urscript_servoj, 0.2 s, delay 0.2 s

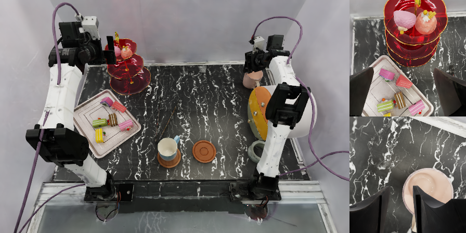R joints -10 134 123 -37 -22 -22, 589 -361 128, 68 25 -69, 34 -94 -1, 35. L joints 3 98 108 -43 5 2, 471 312 327, 85 -4 -53, -4 -100 1, 94. Camera -125 9 848, 51 2 -86, 0 -100 -2
servoj([-0.1661, 2.3411, 2.1531, -0.6497, -0.3897, -0.3792]) # right
rq_move(161) # right
servoj([0.0543, 1.7071, 1.8859, -0.7453, 0.0809, 0.0340]) # left
rq_move(2) # left

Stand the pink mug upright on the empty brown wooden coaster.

servoj([-0.1660, 2.3574, 2.1372, -0.6272, -0.3883, -0.3796]) # right
rq_move(164) # right
rq_move(0) # left
